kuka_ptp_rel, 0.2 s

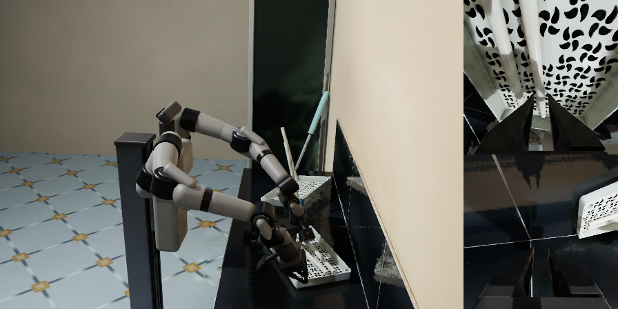R joints -62 72 -58 -86 -85 -45 -2, 541 -392 124, 52 8 -85, 1 99 11, 25. L joints -78 -9 -83 -53 50 72 -30, 520 -31 32, 5 13 -99, -90 -42 -10, 25. Torso joints 577. Base. Camera 497 -1552 925, -14 93 -34, 99 15 0

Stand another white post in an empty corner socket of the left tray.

L: PTP_REL {A1 -0.77, A2 -0.05, A3 0.00, A4 0.94, A5 -0.97, A6 0.01, A7 -2.17}
L: GRIP(34.3)
